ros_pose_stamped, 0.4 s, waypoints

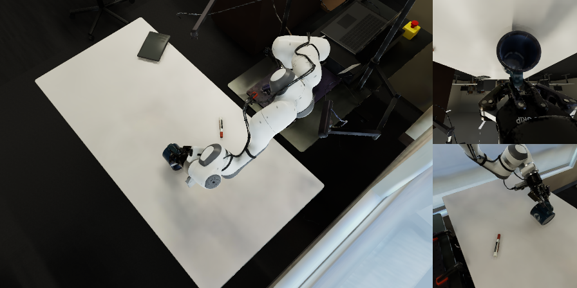R 694 -93 140, -4 -84 -54, 100 -5 -1, 26. Camera 1013 548 1587, -30 -33 -89, -74 67 0
pose: {position: {x: 0.6938, y: -0.0931, z: 0.1404}, orientation: {x: 0.634, y: 0.607, z: -0.348, w: 0.328}}
gripper: {position: 0.0262}

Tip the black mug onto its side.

pose: {position: {x: 0.6998, y: -0.0951, z: 0.1295}, orientation: {x: 0.636, y: 0.587, z: -0.370, w: 0.339}}
gripper: {position: 0.0001}
